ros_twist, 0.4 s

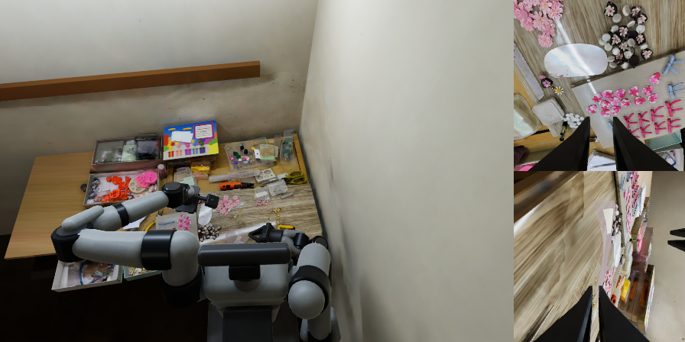R 246 -8 50, 25 87 -43, 16 40 90, 5. L 324 213 122, 0 1 -100, -99 16 0, 20. Camera -188 -23 1191, 54 -1 -84, -2 -100 0

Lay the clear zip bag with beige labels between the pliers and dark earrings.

right_twist: {linear: {x: -0.003, y: -0.001, z: -0.014}, angular: {x: 0.01, y: -0.01, z: 0.02}}
right_gripper: {position: 0.019}
left_twist: {linear: {x: 0.000, y: 0.000, z: 0.000}, angular: {x: 0.00, y: 0.00, z: 0.00}}
left_gripper: {position: 0.020}
